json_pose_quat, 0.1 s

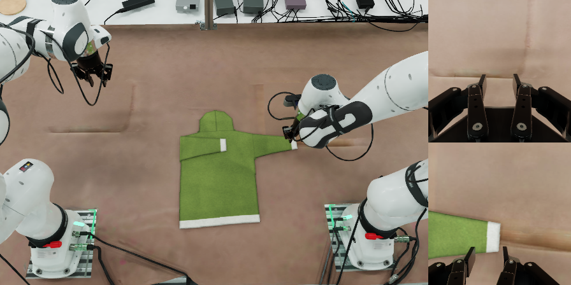R 316 -325 53, 1 -1 -100, 7 -100 1, 43. L 484 410 204, -3 6 -100, -2 -100 -5, 42. Camera -233 20 1125, 45 -2 -89, -3 -100 1
{"right": {"position": [0.316, -0.325, 0.053], "rotation": [0.005, 0.999, 0.036, 0.004], "gripper": 0.043}, "left": {"position": [0.484, 0.410, 0.204], "rotation": [0.028, -0.999, 0.008, 0.015], "gripper": 0.042}}

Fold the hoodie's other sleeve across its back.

{"right": {"position": [0.314, -0.322, 0.040], "rotation": [-0.002, 1.000, 0.023, -0.001]}, "left": {"position": [0.502, 0.425, 0.209], "rotation": [0.000, -1.000, 0.018, 0.002]}}
